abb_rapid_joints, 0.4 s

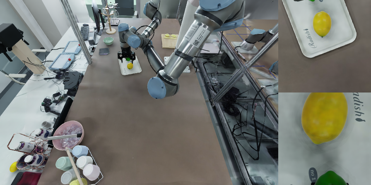R joints 35 -35 65 -80 114 -37, 545 -45 33, 0 0 -100, 99 17 -1, 49. L joints -49 -124 -105 -75 -122 43, 514 235 220, 0 0 -100, -100 8 0, 88. Camera 377 1057 922, 2 -58 -81, -100 -3 -1
T_ROB_R: MoveAbsJ [35.4,-35.5,64.5,-80.0,113.7,-37.4], vmax, fine, tool0;
T_ROB_R: g_MoveTo 49.5;
T_ROB_L: MoveAbsJ [-48.8,-124.4,-105.3,-75.4,-122.4,42.8], vmax, fine, tool0;
T_ROB_L: g_MoveTo 87.6;

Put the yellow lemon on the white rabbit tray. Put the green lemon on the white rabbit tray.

T_ROB_R: MoveAbsJ [35.1,-35.3,62.6,-78.1,113.5,-37.1], vmax, fine, tool0;
T_ROB_R: g_MoveTo 87.6;
